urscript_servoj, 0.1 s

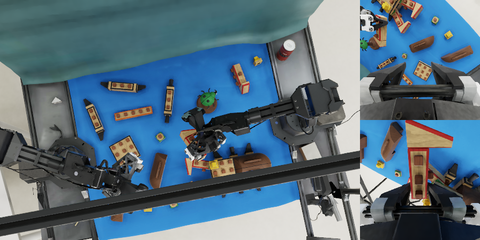R joints 0 4 15 22 54 67, -79 -44 157, -30 26 -92, 31 -88 -35, 31. L joints -27 -23 15 7 77 21, -120 187 297, -1 -37 -93, -68 69 -26, 55. Camera -193 47 1399, 20 -3 -98, -18 -98 0
servoj([-0.0017, 0.0658, 0.2555, 0.3850, 0.9406, 1.1773]) # right
rq_move(138) # right
servoj([-0.4711, -0.4054, 0.2679, 0.1238, 1.3363, 0.3640]) # left
rq_move(49) # left

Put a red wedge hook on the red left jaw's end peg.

servoj([-0.0341, 0.2136, 0.0972, 0.2613, 1.0111, 1.5707]) # right
rq_move(255) # right
servoj([-0.4578, -0.5445, 0.4348, 0.0333, 1.3081, 0.3546]) # left
rq_move(45) # left
